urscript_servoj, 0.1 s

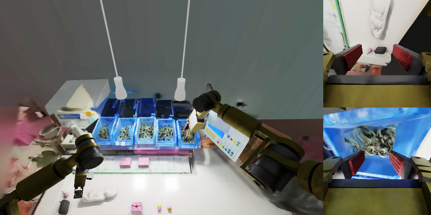R joints -41 105 -130 39 22 -69 -54, 658 -148 177, 23 20 -95, -97 2 -23, 56. L joints -106 -80 144 -101 -11 122 21, 357 395 135, -9 35 -93, -97 -26 -1, 69. Torso joints 393. Base. Camera 59 2 905, 75 0 -66, 0 -100 0
servoj([-0.7123, 1.8345, -2.2649, 0.6817, 0.3858, -1.2057, -0.9436]) # right
rq_move(82) # right
servoj([-1.8568, -1.4007, 2.5157, -1.7567, -0.1946, 2.1311, 0.3729]) # left
rq_move(44) # left
set_torso([0.393])
set_base([0.000, 0.000, 0.0000])

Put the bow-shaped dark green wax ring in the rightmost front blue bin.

servoj([-0.7130, 1.8211, -2.2653, 0.7557, 0.3862, -1.2622, -0.9239]) # right
rq_move(43) # left
set_base([0.000, 0.000, -0.0004])
